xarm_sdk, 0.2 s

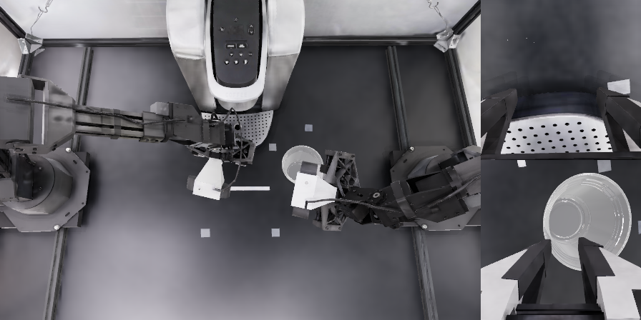R -2 -158 120, 39 36 -85, 92 -16 35, 21. L 96 36 29, 14 -4 -99, 23 97 -1, 61. Camera -150 -6 785, 28 1 -96, 0 -100 -1
right.set_servo_cartesian([-2.4, -157.7, 119.6, 157.5, -23.3, 89.5])
right.set_gripper_position(297)
left.set_servo_cartesian([96.4, 35.5, 29.3, -179.4, 8.6, 166.9])
left.set_gripper_position(850)

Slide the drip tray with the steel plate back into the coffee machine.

right.set_servo_cartesian([-6.3, -153.8, 134.4, 158.0, -24.4, 89.4])
right.set_gripper_position(311)
left.set_servo_cartesian([111.0, 38.4, 24.3, -180.1, 9.0, 167.3])
